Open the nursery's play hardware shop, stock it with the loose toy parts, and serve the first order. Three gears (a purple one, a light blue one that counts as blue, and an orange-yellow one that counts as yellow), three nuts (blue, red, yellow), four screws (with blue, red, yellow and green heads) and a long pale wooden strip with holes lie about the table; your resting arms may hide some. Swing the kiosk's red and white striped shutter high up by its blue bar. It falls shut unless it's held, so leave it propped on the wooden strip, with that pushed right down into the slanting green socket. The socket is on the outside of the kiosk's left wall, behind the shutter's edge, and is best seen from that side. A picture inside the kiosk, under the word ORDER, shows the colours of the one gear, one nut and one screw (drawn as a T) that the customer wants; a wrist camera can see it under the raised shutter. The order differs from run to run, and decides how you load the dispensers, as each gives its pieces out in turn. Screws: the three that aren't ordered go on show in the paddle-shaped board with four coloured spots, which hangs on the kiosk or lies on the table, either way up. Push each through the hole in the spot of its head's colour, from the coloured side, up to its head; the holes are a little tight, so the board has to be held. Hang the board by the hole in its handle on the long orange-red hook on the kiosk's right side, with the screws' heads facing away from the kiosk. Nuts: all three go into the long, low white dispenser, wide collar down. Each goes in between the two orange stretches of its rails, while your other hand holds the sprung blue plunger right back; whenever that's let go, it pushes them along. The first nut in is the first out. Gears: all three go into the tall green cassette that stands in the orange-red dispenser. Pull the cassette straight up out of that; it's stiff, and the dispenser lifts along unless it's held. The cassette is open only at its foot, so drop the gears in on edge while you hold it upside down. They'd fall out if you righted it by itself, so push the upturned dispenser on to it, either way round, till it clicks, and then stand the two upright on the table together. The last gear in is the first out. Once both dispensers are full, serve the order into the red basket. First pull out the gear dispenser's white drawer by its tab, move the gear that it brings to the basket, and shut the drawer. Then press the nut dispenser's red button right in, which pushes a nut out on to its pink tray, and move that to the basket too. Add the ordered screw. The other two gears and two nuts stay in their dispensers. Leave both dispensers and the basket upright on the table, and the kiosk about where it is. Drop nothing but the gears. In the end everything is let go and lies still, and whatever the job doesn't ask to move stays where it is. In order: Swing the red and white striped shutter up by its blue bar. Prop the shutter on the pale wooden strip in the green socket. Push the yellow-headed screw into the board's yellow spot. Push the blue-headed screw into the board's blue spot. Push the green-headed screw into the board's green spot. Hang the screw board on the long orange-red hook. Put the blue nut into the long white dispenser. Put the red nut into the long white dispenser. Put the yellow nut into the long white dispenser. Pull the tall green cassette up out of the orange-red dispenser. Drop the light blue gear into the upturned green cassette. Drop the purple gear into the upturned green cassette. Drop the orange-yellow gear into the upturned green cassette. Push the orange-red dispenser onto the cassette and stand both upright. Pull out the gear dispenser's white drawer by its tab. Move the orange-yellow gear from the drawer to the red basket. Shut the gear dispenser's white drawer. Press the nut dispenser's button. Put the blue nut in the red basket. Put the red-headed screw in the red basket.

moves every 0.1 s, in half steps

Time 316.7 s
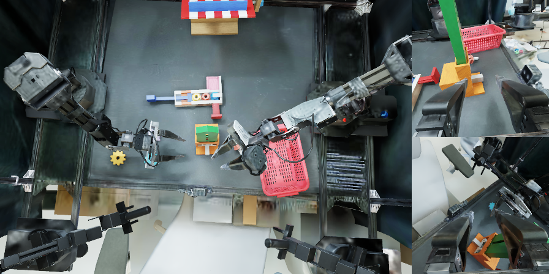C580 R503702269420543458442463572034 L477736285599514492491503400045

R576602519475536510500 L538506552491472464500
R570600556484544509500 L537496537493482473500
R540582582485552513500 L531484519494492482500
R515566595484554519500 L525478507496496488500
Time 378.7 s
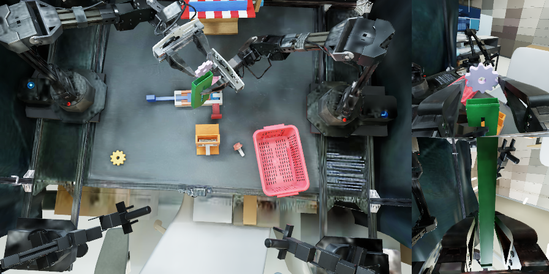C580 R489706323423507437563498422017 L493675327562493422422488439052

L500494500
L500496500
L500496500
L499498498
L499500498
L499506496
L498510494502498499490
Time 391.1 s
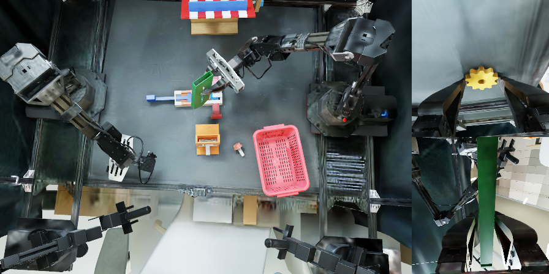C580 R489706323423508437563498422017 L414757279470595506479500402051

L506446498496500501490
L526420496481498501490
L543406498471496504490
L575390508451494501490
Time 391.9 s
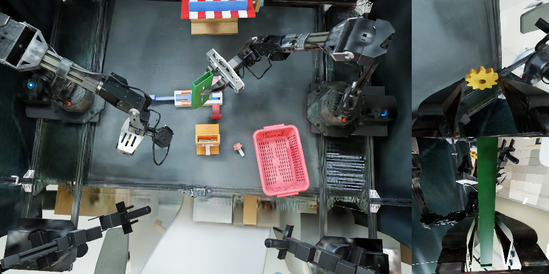C580 R489706323423508437563498422017 L433726286473587459477453415051

L587372548437498461490
L579370558444500449490
L574370565449498443490
L564368572456498436490
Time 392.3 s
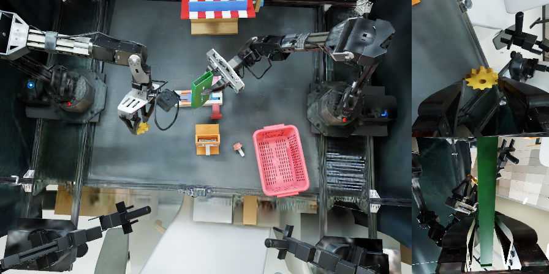C580 R489706323423508437563498422017 L446705297496573432460437434051

L558366574461498432490
L558374569470498431490
L565380566476498429490
L586396557483496433490
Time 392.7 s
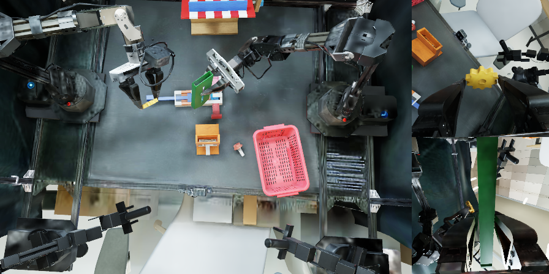C580 R489706323423508437563498422017 L455689308520558421439445443051

L602404552487496435490
L621418551493494439490
L630424554494492440490
L627436556494490445490
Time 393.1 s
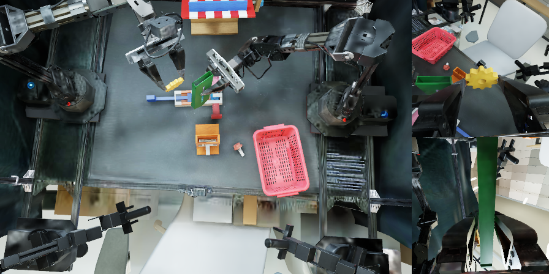C580 R489706323423508437563498422017 L476675318543542420423471444051

L622442560496488446490
L595464550497490458490
L571484540498490467490
L539504523499494481490
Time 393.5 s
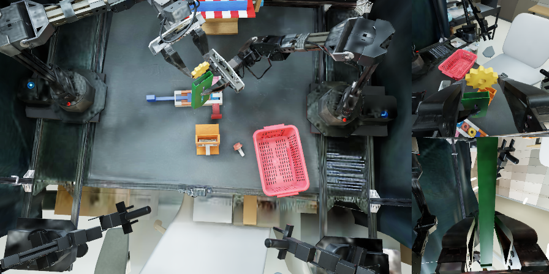C580 R489706323423508437563498422017 L491672326555531422421488440051

L519518513497496490490
L505520506496498495490
L504514505
L501504504
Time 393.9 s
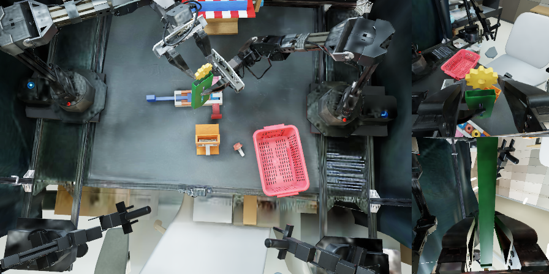C580 R489706323423508437563498422017 L493677326556529422421489439051

L502496503
L502492506
L501490504
L502492503
L502490506
L502490506
L502490506
L502490503
L501490504
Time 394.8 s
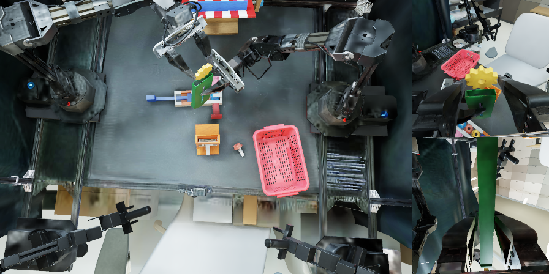C580 R489706323423508437563498422017 L493677326556529422421489439051

L501490504
L501492504
L502492503
L502492503
L502494503
L501492502
L502492503
L502492503
L501494502
L501492504
L501492502
L502492503
L501492504
L502492503
L502492503
L501492504
L501492502
L501494502
L501492504
L501492502
L501492504
L502492503
L501494502
L501492502
L501492504
L501492504
L502494503
L501492502
L501494502
L500496503
L501502502
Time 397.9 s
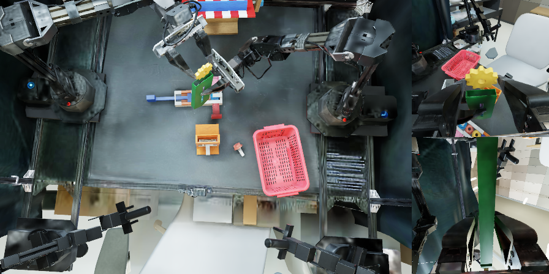C580 R489706323423508437563498422017 L493677326556528422421489439051

L500508500
L500510500
L502514499
L501516502
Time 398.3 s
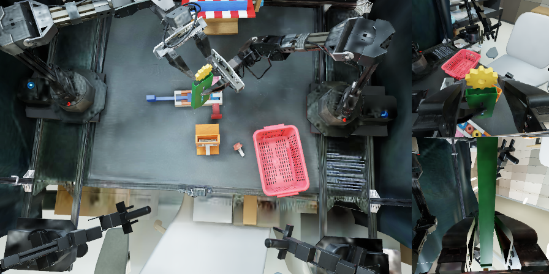C580 R489706323423508437563498422017 L493679326557528422421490439051

L500518497
L500518500500498500490
L499518498
L500516497
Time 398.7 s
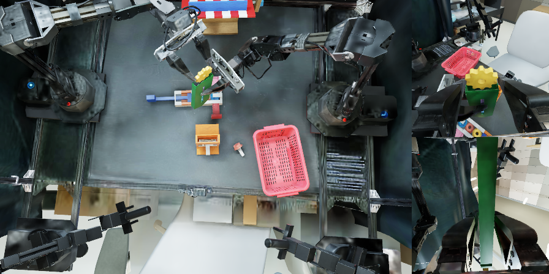C580 R489706323423508437563498422017 L493682326557528423422490438051

L500516497
L500512497
L500508497
L499502496
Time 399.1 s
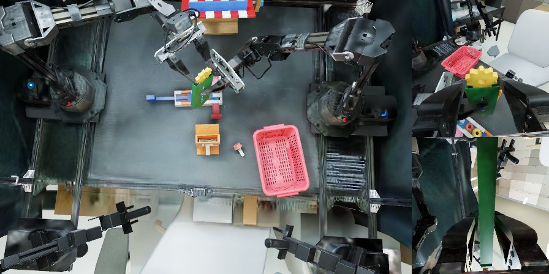C580 R489706323423508437563498422017 L493684326557528423422490438051

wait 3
L500502497
L500506500
L500504500
hold
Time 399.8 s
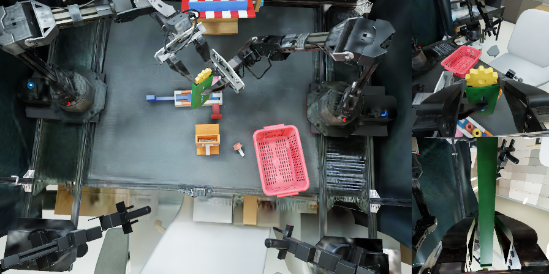C580 R489706323423508437563498422017 L492685326557528423422490438051

hold
hold
L502500499500500497514
L500500500500500497508
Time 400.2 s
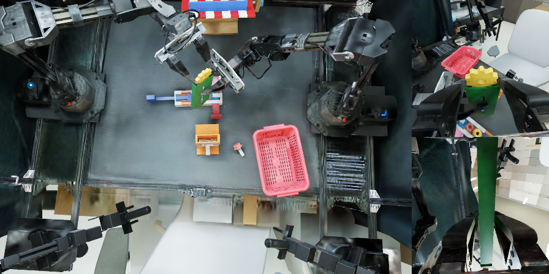C580 R489706323423508437563498422017 L493685326558528423422490438055

L499500498500500500506
hold
hold
hold
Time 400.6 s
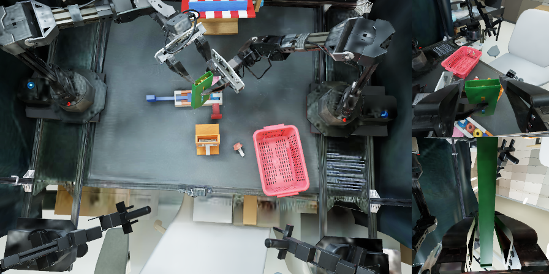C580 R489706323423508437563498422017 L493685326558528423422490438058

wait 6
L500494500
L500488500
L500472500
L503458500
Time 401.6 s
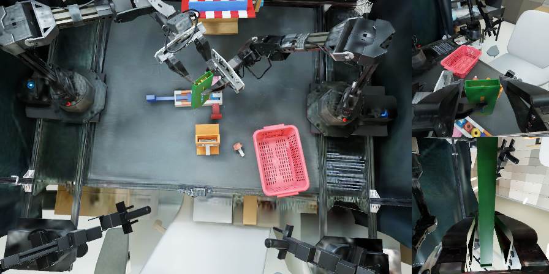C580 R489706323423508437563498422017 L493685327557528423423488438058

L502448499
L500446500
L499454498
L499462498
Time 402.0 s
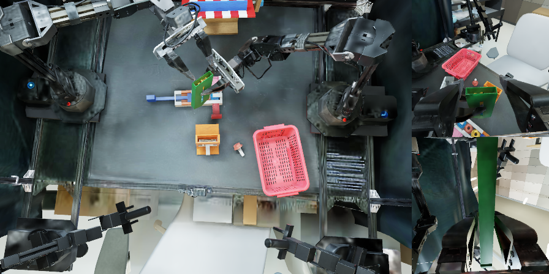C580 R489706323423508437563498422017 L493679327558528423423488438058

L508476484505498494500
L517486468509496491500
L528494430514492485500
L537502404517488483500
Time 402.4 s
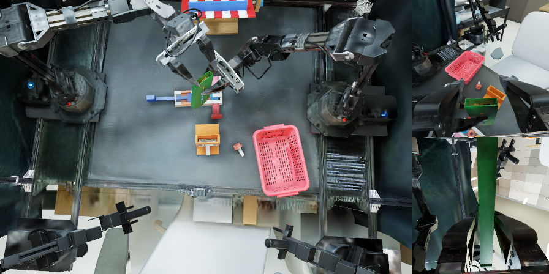C580 R489706323423508437563498422017 L496677320562529427425495434058

L531512376524484478500
L525516364527480476500
L505514360530478470495
L489512365531476468495
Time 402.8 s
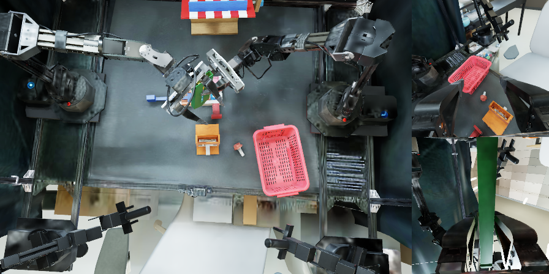C580 R489706323423508437563498422017 L500681295574531440434517427055

L466506381533474467494
L449502392530474466500
L443516425523472474500
L447536454514470485500
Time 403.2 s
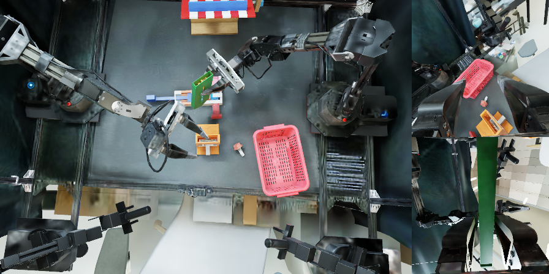C580 R489706323423508437563498422017 L491685276586527457450538422051

L467574492500464500500
L481604514489460513500
L487632534481456519495
L486642542476456518495
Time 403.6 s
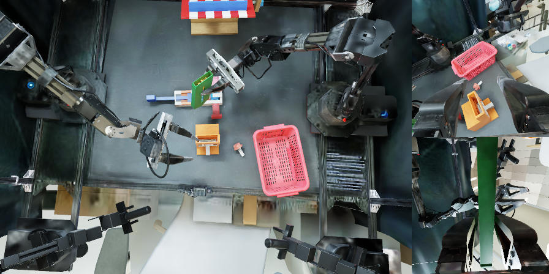C580 R489706323423508437563498422017 L487703279592531478470525408048

L477638546474456512500
L472634553473456507500
L474610549476462500500
L479590542479470495500
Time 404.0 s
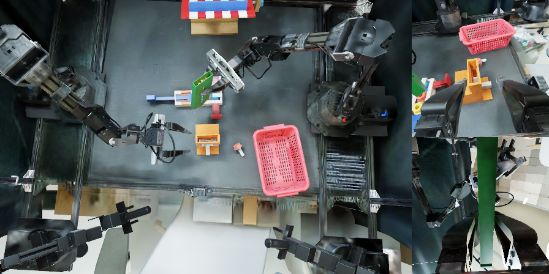C580 R489706323423508437563498422017 L482724287594534496493506400047

L496560528487482492500
L509542516495492494500
L517524507
L519514506
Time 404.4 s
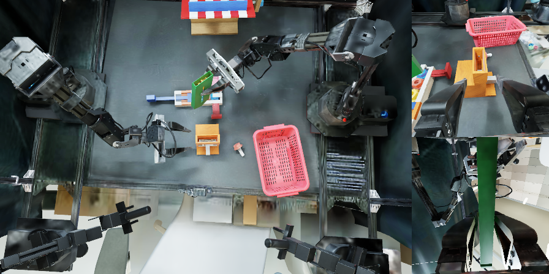C580 R489706323423508437563498422017 L482733291595532502502499400047

L518504504
L513496501
L508496497
L508496497
L508496497
L508496497
L508494497
L508496497
L508496497
L506498498
L506496498
L506496498
L508496497
L509496499
L506496498
L506494498
L507496500
L507494500
L506494498
L506496498
L508496497
L506496498
L507496500
L508496497
L506496498
L506496498
L506496498
L508496497
L506496498
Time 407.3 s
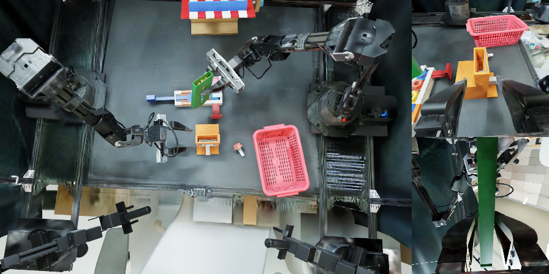C580 R489706323423508437563498422017 L483733292595531502502500400047

L504496499
L504496499
R514496499 L512498499
R530490500502500499490 L519498499
R548482495503498498490 L532502499
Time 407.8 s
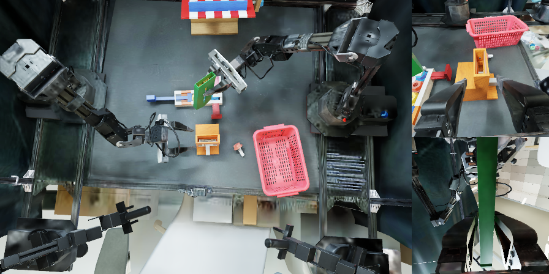C580 R492704322423508436564499423017 L485734291595531502502500400047

R559474497504500495490 L542504499
R535466494506502491490 L547508500
R505458489510504490490 L552510500
R472454488509506491490 L552508500
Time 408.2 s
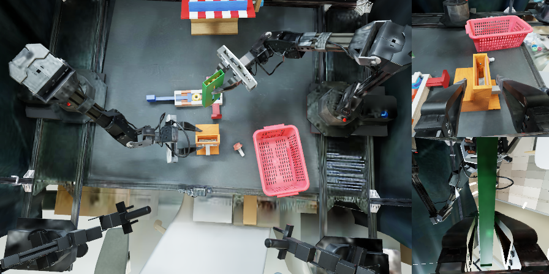C580 R497697321423514438562499422017 L492736292595531502502500400047

R451446484509504496490 L549506499
R458458486506502498490 L537504500
R473474493 L527504500
R486490498 L516498498
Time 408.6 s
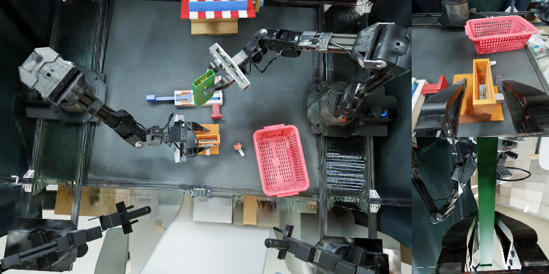C580 R491691319422517439562501421017 L498737292595531502502500400047

R493496500 L510496497
R494498499 L508494497
R494498499 L506494498
R496500498 L504496499
R496500498 L500498500
R496500498 L501498502500500497468
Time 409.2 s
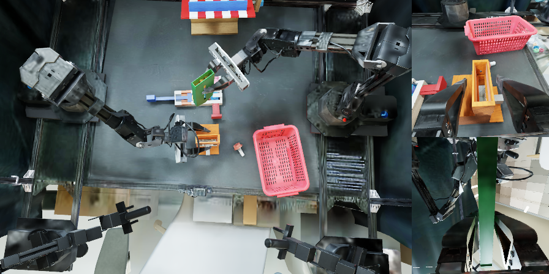C580 R491691319422517440561501421017 L498737292595531502502500400041

L501498502500500497468
L502500499500502497481
L500500500500502497488
L500500500502502499488
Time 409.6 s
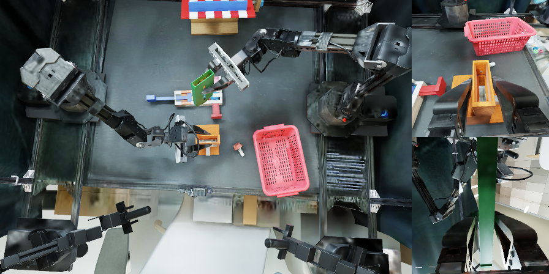C580 R491691319422517440561501421017 L498737291595530502502499400028

L501498502502500499488
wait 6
L501492502
L498484501
L500462500
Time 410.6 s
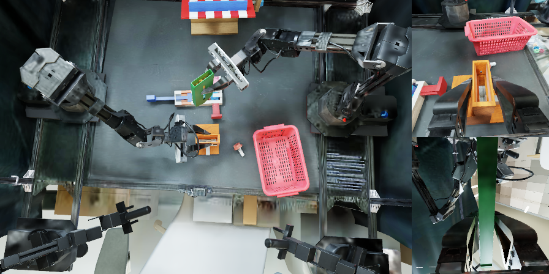C580 R490691319422517440561501421017 L498737292595531502502500400028

L502440499
L503410488489498491490
L505392479477494485490
L501374464460488475490
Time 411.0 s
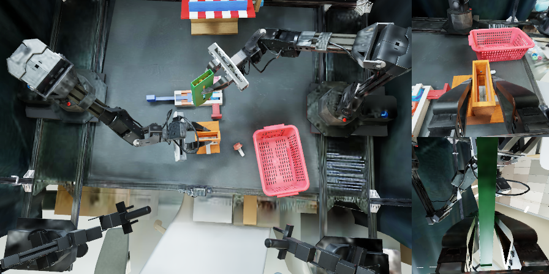C580 R490691319422517440561501421017 L498726292596529504507493400028

L495368452448486469490
L487366448437484464490
L480366448431482463490
L473370456430482464490
